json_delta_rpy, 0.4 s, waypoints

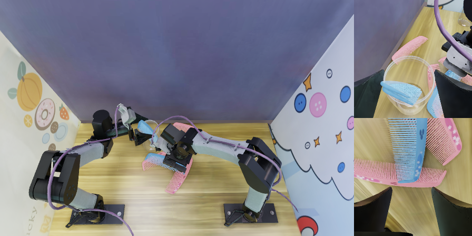R 200 -36 56, 8 22 -97, 93 -37 0, 67. L 322 112 163, 33 -94 -9, -94 -33 1, 85. Camera -143 2 951, 55 -1 -84, -1 -100 1

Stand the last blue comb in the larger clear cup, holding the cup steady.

{"right": {"position": {"x": 1.6, "y": 4.2, "z": -15.0}, "rotation": {"roll": 0.7, "pitch": -0.1, "yaw": -1.0}, "grip": 0.78}, "left": {"position": {"x": 1.9, "y": 2.1, "z": -0.7}, "rotation": {"roll": 0.1, "pitch": 0.1, "yaw": 0.7}, "grip": 0.84}}
